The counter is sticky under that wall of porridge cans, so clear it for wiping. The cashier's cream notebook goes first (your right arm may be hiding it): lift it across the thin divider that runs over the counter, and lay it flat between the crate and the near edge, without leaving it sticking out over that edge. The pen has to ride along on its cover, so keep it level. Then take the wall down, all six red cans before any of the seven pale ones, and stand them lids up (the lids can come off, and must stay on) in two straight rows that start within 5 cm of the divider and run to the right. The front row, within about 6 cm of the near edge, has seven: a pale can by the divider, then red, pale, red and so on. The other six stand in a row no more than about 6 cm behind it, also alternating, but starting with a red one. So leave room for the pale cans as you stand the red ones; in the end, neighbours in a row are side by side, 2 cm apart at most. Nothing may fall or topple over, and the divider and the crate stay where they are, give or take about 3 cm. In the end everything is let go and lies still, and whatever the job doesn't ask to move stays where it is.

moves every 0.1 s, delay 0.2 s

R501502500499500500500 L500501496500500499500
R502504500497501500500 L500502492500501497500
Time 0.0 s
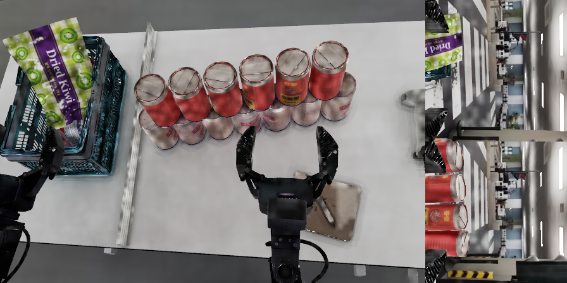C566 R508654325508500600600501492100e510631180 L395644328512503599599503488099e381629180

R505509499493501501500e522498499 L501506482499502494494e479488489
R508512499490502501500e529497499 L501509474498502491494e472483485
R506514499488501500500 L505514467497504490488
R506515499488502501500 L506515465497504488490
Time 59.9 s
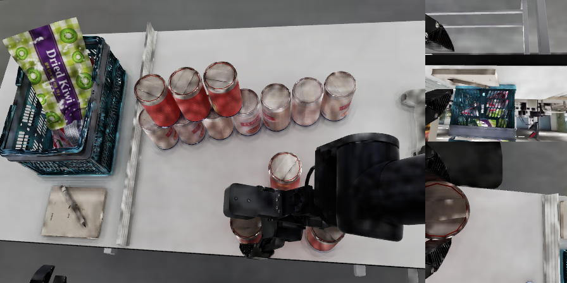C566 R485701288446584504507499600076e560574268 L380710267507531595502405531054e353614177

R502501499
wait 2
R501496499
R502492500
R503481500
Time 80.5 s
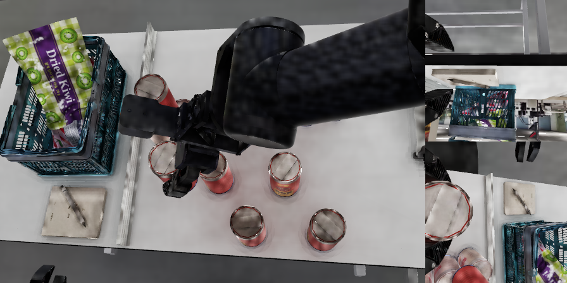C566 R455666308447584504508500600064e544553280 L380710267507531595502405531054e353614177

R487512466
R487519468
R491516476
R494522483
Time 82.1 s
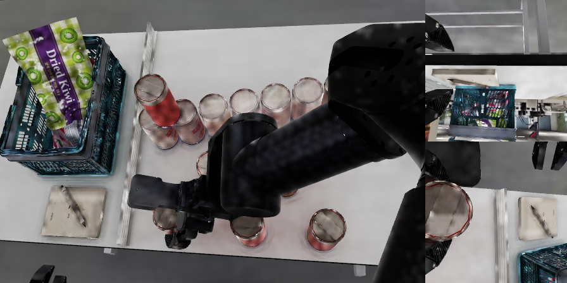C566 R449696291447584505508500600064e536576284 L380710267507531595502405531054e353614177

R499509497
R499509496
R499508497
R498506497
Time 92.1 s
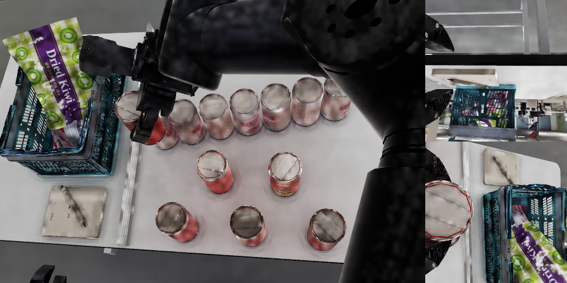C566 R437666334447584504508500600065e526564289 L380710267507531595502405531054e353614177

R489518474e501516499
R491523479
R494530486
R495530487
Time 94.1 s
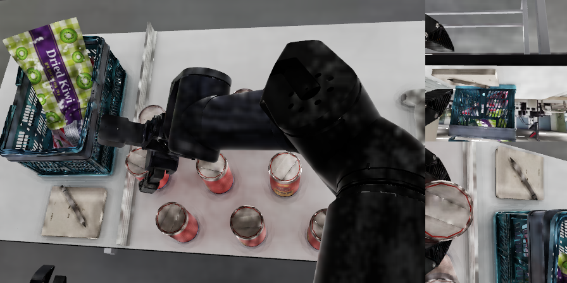C566 R431700321447585504507500600065e520590285 L380710267507531595502405531054e353614177

R500502499
R498501497
R498501497
R498501497
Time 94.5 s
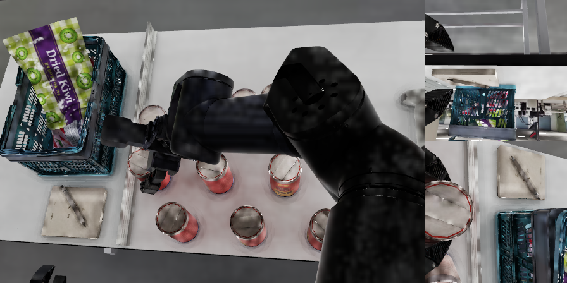C566 R431701321447585504508500600065e520591285 L380710267507531595502405531054e353614177

R498501498
R499500498
hold
hold
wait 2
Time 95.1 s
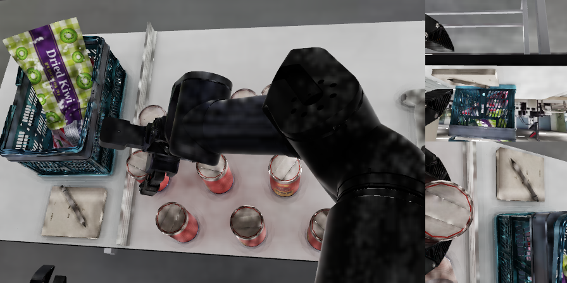C566 R431701320446584504507500600065e520592285 L380710267507531595502405531054e353614177

R501500501501500500516
R500500501501500500516
R500500500500500500514
R502502499500500499506
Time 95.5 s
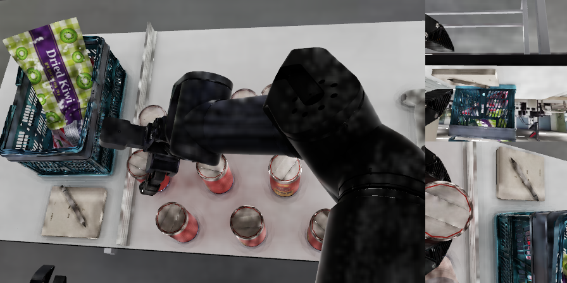C566 R431701320446584504507500600069e520591285 L380710267507531595502405531054e353614177

R502502499
hold
hold
hold
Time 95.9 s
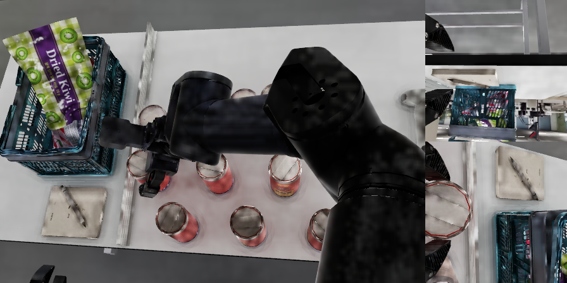C566 R431701320447584505507499600079e520591285 L380710267507531595502405531054e353614177

R500497499
R501493499
R503483501
R505475502
R507464503
R510460503500501501500
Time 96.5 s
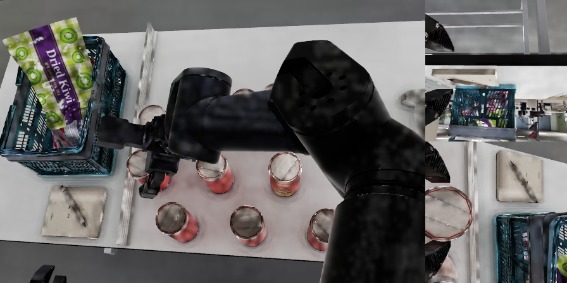C566 R432697319447585504507500600079e522588285 L380710267507531595502405531054e353614177

R519460507500503501500
R526463508501504500500
R532474510501505500500
R532483510500505501500
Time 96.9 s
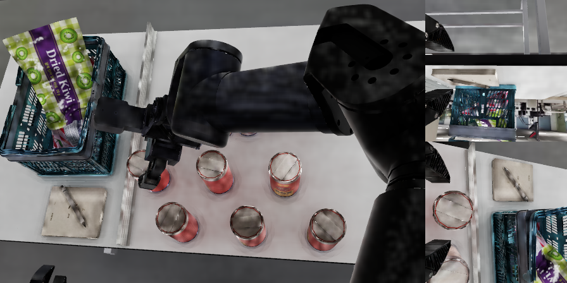C566 R438683321447585505510500600079e531579285 L380710267507531595502405531054e353614177

R529490509500504500500
R530494509500504500500
R533497509500505500500
R538500510500506500500
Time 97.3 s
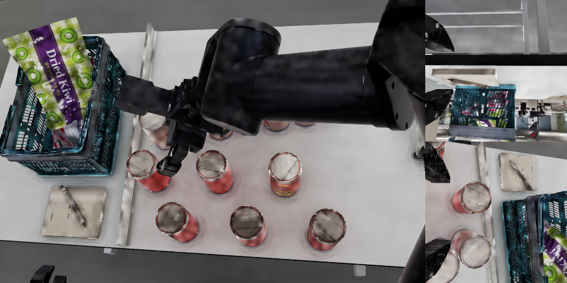C566 R450677325447584509516500599079e541574282 L380710267507531595502405531054e353614177

R524500506500504500500
R524500507500504500500
R530499509500504500500
R539500511500506500500
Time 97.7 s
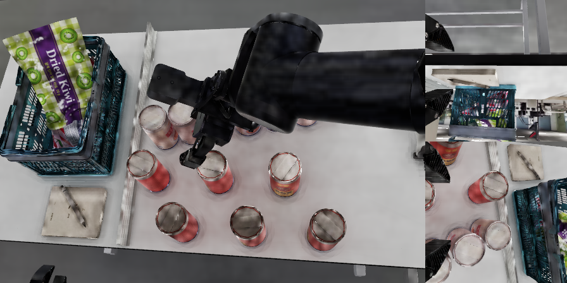C566 R462676328448585512522500597079e549572278 L380710267507531595502405531054e353614177

R526500508500504500500
R525501508500504500500
R530500510501505500500
R540500512501506500500
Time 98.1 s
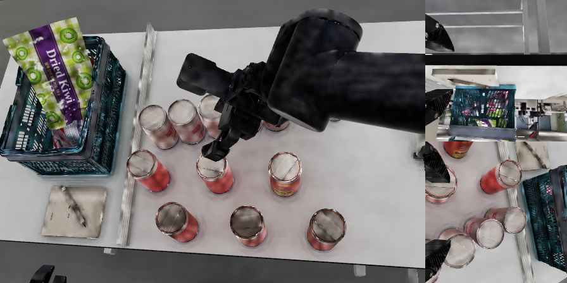C566 R473676331449585515528500596079e554572274 L380710267507531595502405531054e353614177

R526500507500504500500
R526500508500504500505
R530500509500505500505
R540501512500507499500
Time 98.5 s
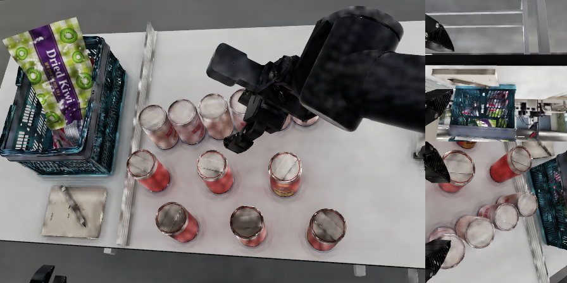C566 R485676335450584519534500594080e559571270 L380710267507531595502405531054e353614177

R526500508500504500500
R526500508500504500500
R531501509500505500500
R539503511500506499500
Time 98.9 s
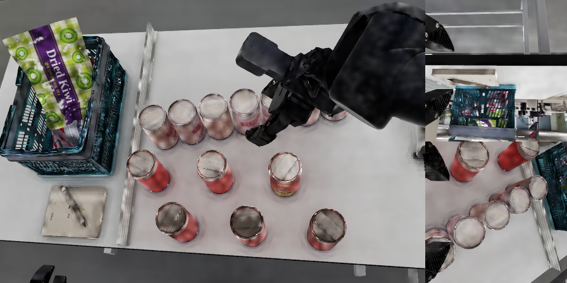C566 R496676338451584522540500592084e562571267 L380710267507531595502405531054e353614177

R527503507500504500500
R526504506500504500500
R531506507500505500500
R539507510500506500500
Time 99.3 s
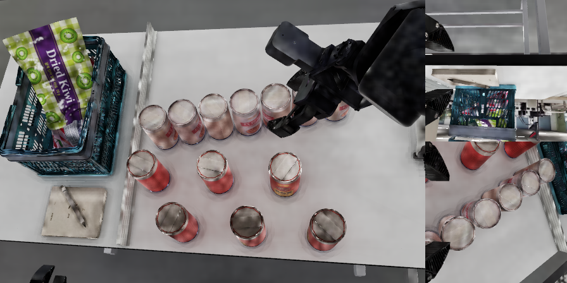C566 R508677342452584525546500589084e565571264 L380710267507531595502405531054e353614177

R527506506500504500500
R527507506500504499500
R530509507500504500500
R537511509500506499500
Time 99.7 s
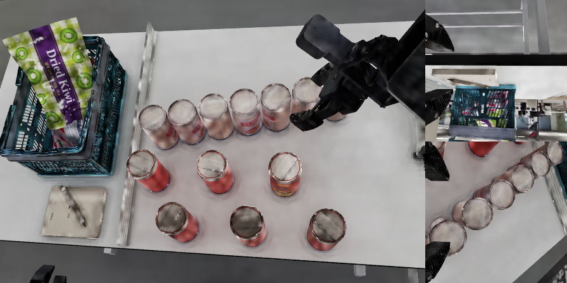C566 R519679345454584528552500586084e566573262 L380710267507531595502405531054e353614177

R526508506500504499500
R523507506500504500500
R524508507500504501500
R526508506500504500500
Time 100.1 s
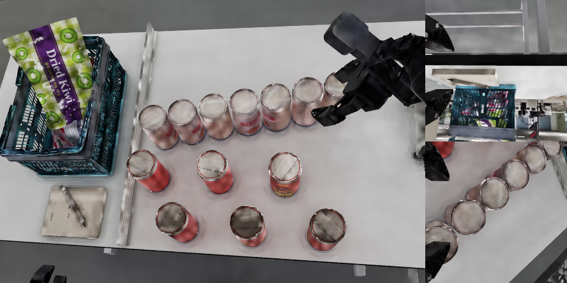C566 R530682348456585531557499582084e566575262 L380710267507531595502405531054e353614177

R518506505
R513504505500502500500
R511504504
R511503503500502500500
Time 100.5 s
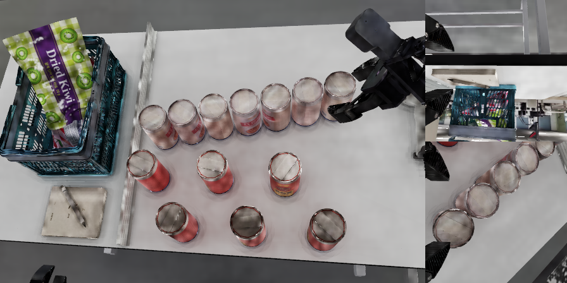C566 R539685351458585532560499580084e565578263 L380710267507531595502405531054e353614177

R509503503
R507502503500502501500
R505502502
R505502502
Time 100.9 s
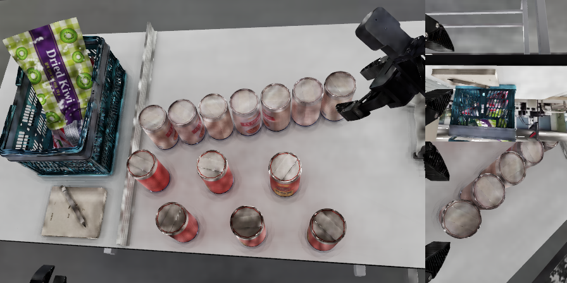C566 R543686352459585533562499579084e564579263 L380710267507531595502405531054e353614177

R505501503
R505501502500501500500
R503501501
hold
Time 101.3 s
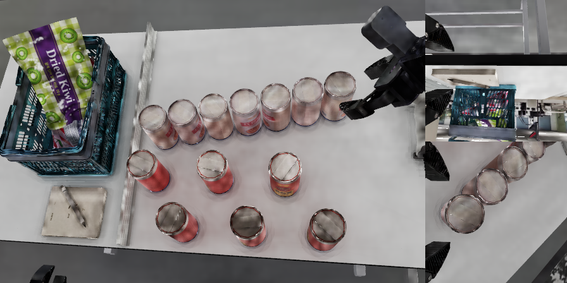C566 R545687353459585534563500578084e563580264 L380710267507531595502405531054e353614177

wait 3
R498504503
R496509506
R490519509
R487527512
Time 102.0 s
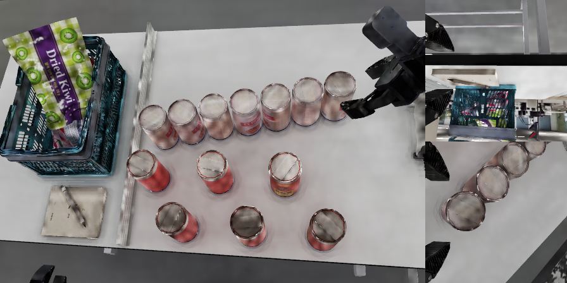C566 R545688354459585534563500577084e561582265 L380710267507531595502405531054e353614177

R490520507
R493518505
R494520508
R491518505
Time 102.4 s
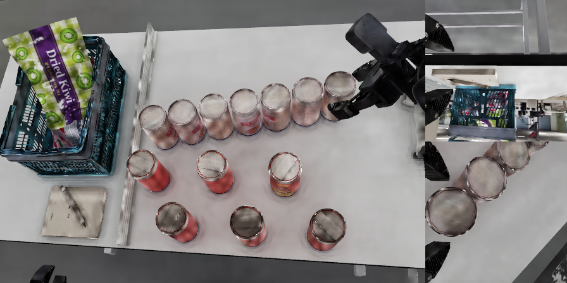C566 R541696357459585534563500578084e553590269 L380710267507531595502405531054e353614177

R497511502
R501503501501501500464
R499501501501500500464
R500500500500500500470
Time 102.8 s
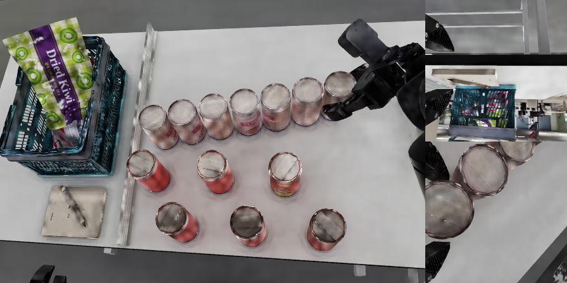C566 R539702359459585534563499577081e547596272 L380710267507531595502405531054e353614177

R501499500500500500484
R501499500500500500484
R501500500500500500484
R502498500
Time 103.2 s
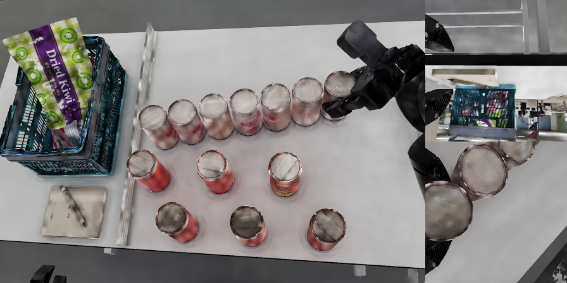C566 R538702359459584534563499577064e547596271 L380710267507531595502405531054e353614177

R502496501
R503487501
R505478502
R505463504
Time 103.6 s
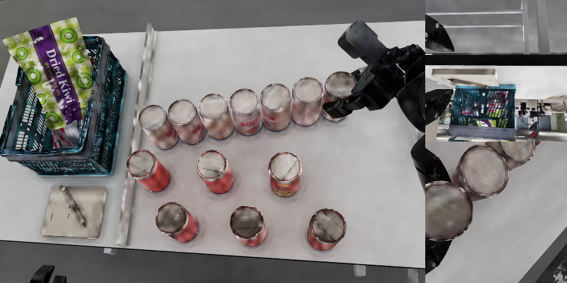C566 R539701359459585534564500577064e548594271 L380710267507531595502405531054e353614177

R503454504
R501444505
R499440504
R498445505
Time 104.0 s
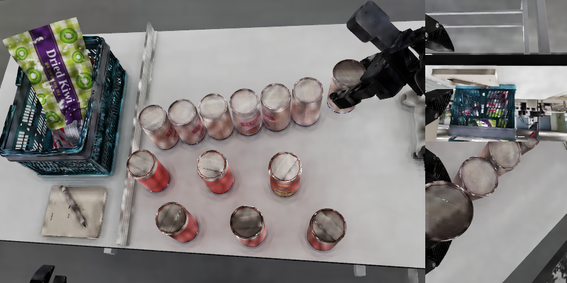C566 R541688359460585534564500577064e557583269 L380710267507531595502405531054e353614177

R498453505
R498469503
R499480502
R499491501
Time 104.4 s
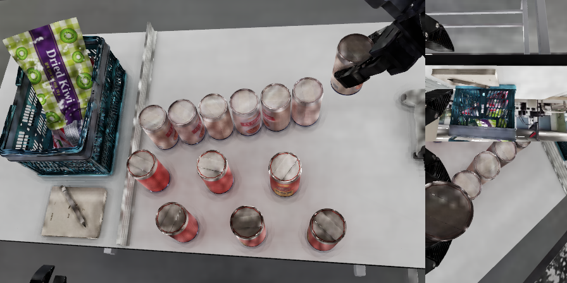C566 R541669359459585534564500577064e564571265 L380710267507531595502405531054e353614177

R500495501
R500498501
R500498501
R500498501
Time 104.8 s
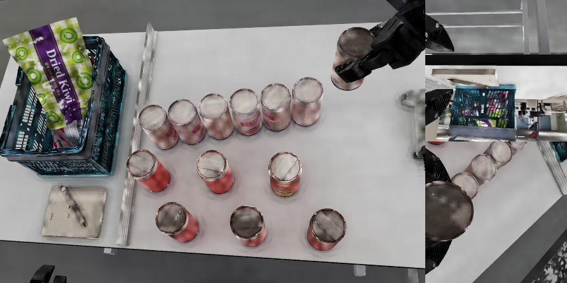C566 R541666359459585534564499577064e565569264 L380710267507531595502405531054e353614177

R500498501
R500498501
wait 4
R500499497500499500490
R500499493500498500490
R501500483500496500490
R500501475500494500490
R500501467500493501490
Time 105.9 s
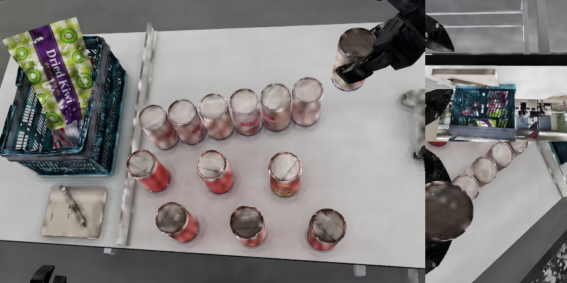C566 R541665357458584534562499579064e567569262 L380710267507531595502405531054e353614177

R499500464500492501490
R500501470499494500490
R498500470499494500490
R498499467500492500490
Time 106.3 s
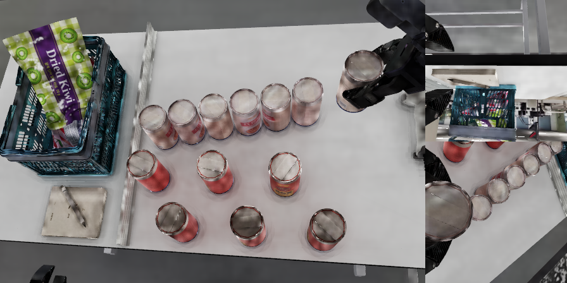C566 R542666345455584529554499584064e573567253 L380710267507531595502405531054e353614177

R500500462500492500490
R499501475500495501490
R497500475500495501490
R498500469500492500490
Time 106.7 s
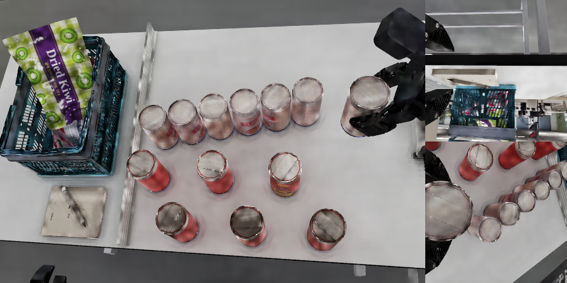C566 R542666332453585525545499589064e577567243 L380710267507531595502405531054e353614177

R499501461499492500490
R499500475500495501490
R498499475500495501490
R499500469500493500490
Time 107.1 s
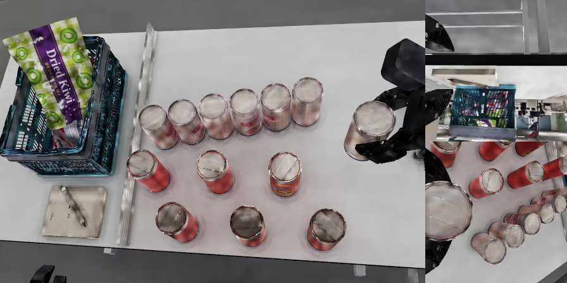C566 R542666320451585520536499593064e580567234 L380710267507531595502405531054e353614177

R499501462499492500490
R499500475500494501490
R498500475500494501490
R499500468500493500490
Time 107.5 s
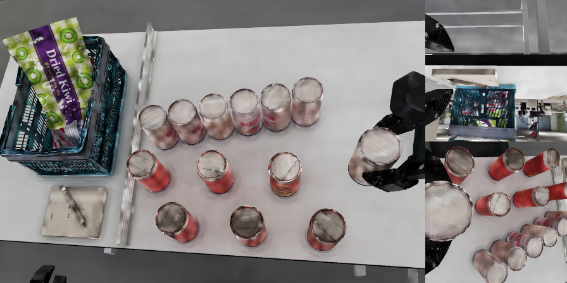C566 R542665308449585515527499596064e582568224 L380710267507531595502405531054e353614177

R499501463500493500490
R499501464500492501490
R499500463500492501490
R499501477500496500490
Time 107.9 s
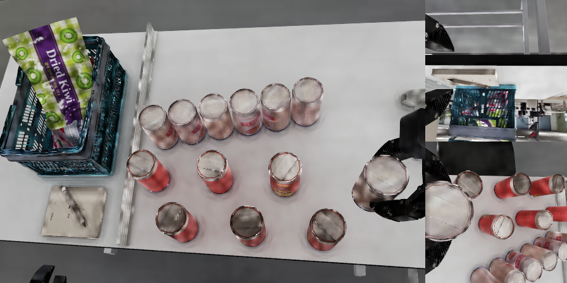C566 R543666295448585509516499599064e583570215 L380710267507531595502405531054e353614177

R498505485500497500490
R499509485500496500490
R500519486e499505499
R500526492e500505509
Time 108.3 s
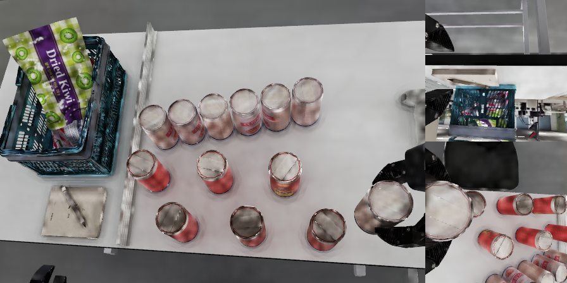C566 R542666286447585506509498600064e582571208 L380710267507531595502405531054e353614177

R499532497
R500535498
R501528495
R501529495
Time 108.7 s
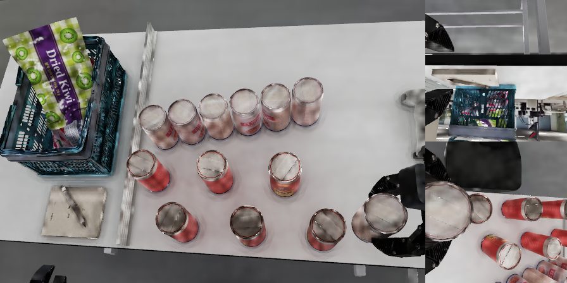C566 R542677284447584506508498600064e582572212 L380710267507531595502405531054e353614177

R500531498
R501531495
R501527493
R501522494
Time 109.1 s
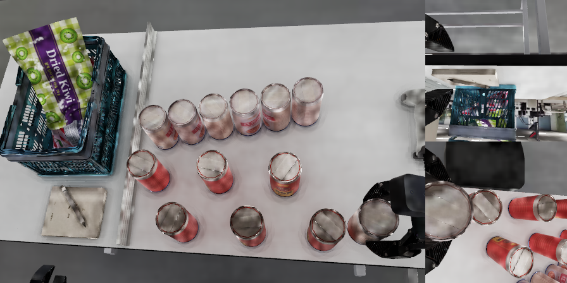C566 R542688285446584506508498600064e582571224 L380710267507531595502405531054e353614177

R501518496
R501515496
R500510497
R500509497
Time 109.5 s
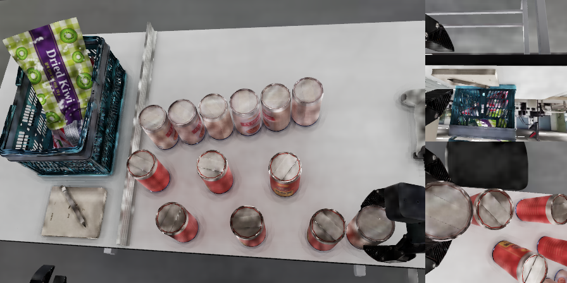C566 R543695284447584505508499600064e580573232 L380710267507531595502405531054e353614177

R499509498
R500509498
R500509498
R500507498
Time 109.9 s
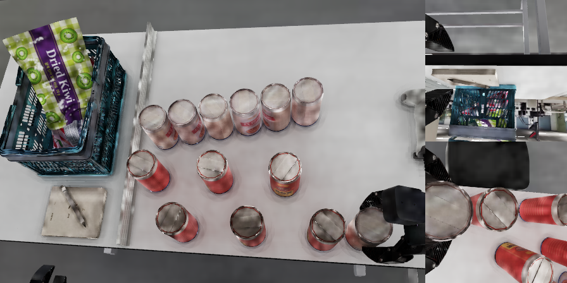C566 R543698284447584505508499600064e579574236 L380710267507531595502405531054e353614177

R499505498
R499504499
R499503499
R500502499
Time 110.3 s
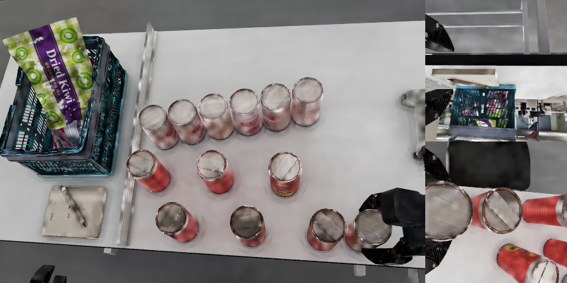C566 R543701283447585505508499600064e579575238 L380710267507531595502405531054e353614177

hold
hold
hold
hold
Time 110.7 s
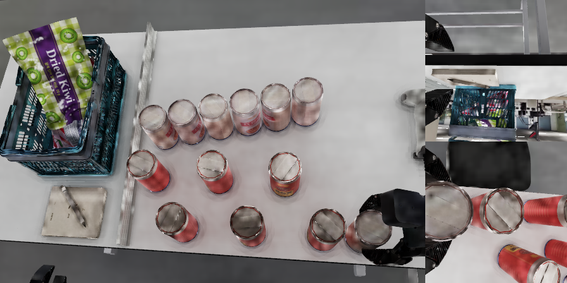C566 R543701283447585505508499600064e579575238 L380710267507531595502405531054e353614177

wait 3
R500500500500500500516
R500500500500500500516
R500500500500500500514
R501501500500500500506
hold
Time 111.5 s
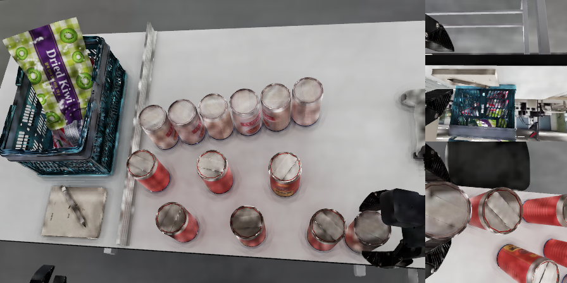C566 R542701283446584505508499600076e578575238 L380710267507531595502405531054e353614177

hold
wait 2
R501496499
R501491499
R503479500
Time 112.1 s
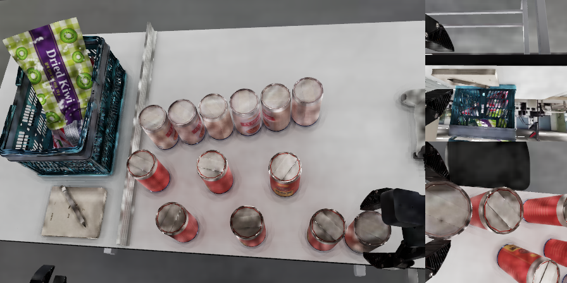C566 R543701283446584505508499600079e579575237 L380710267507531595502405531054e353614177

R504469500
R505459506
R503453511
R499456525502503500500
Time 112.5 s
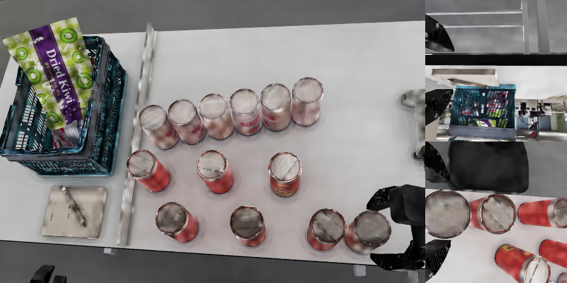C566 R545692282447585503507501600079e581572229 L380710267507531595502405531054e353614177

R496462534502504500500
R493474538502504501500
R493485537501505501500
R494491535500505500500
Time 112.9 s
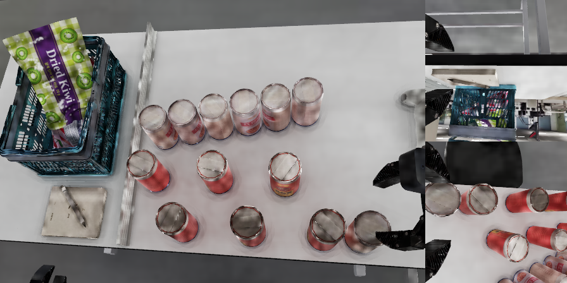C566 R544677291447584506512500599079e582570220 L380710267507531595502405531054e353614177

R494494536501504499506
R493496536501504499506
R493498535500505500500
R496499523499503500500
